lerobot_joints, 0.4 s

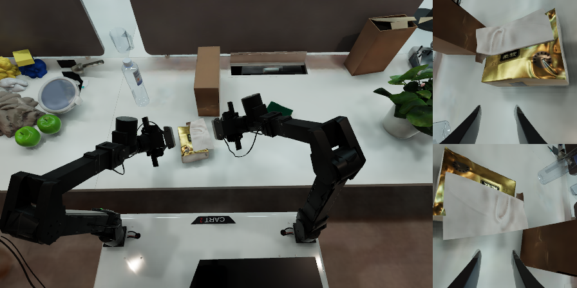R joints 25 102 57 -5 -30 -77, 355 -34 92, 29 72 -63, 81 17 56, 35. L joints -14 73 32 -1 22 67, 315 155 94, 55 -54 -64, -81 -18 -56, 35. Camera -156 -20 835, 51 -1 -86, -2 -100 0
{"right_j1.pos": 25.3, "right_j2.pos": 101.6, "right_j3.pos": 57.1, "right_j4.pos": -4.9, "right_j5.pos": -30.1, "right_j6.pos": -77.1, "right_grip.pos": 41, "left_j1.pos": -14.1, "left_j2.pos": 72.9, "left_j3.pos": 32.4, "left_j4.pos": -0.9, "left_j5.pos": 22.0, "left_j6.pos": 67.2, "left_grip.pos": 41}

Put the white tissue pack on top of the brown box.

{"right_j1.pos": 28.7, "right_j2.pos": 109.2, "right_j3.pos": 54.5, "right_j4.pos": 6.3, "right_j5.pos": -28.7, "right_j6.pos": -75.3, "right_grip.pos": 40, "left_j1.pos": -17.5, "left_j2.pos": 85.0, "left_j3.pos": 27.0, "left_j4.pos": 17.7, "left_j5.pos": 19.9, "left_j6.pos": 65.6, "left_grip.pos": 41}
